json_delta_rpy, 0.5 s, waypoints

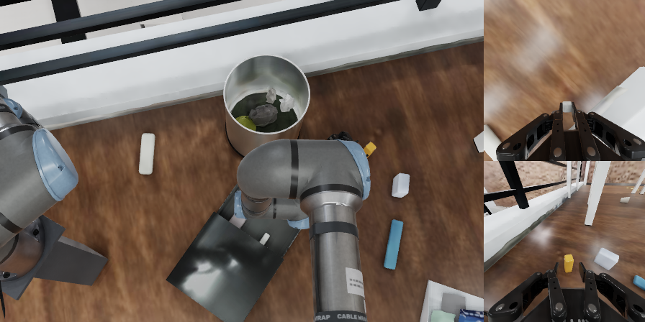R 686 -268 127, 68 -41 -61, -52 -86 0, 48. L 240 561 76, 0 0 -100, 4 100 0, 21. Camera 121 -185 1597, 24 13 -96, 49 -87 0

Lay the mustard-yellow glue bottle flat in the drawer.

{"right": {"position": {"x": 10.5, "y": -19.4, "z": -44.8}, "rotation": {"roll": -0.1, "pitch": -0.2, "yaw": 13.1}}, "left": {"position": {"x": 0.0, "y": 0.3, "z": 0.1}, "rotation": {"roll": -0.1, "pitch": 0.0, "yaw": 0.0}, "grip": 0.00}}
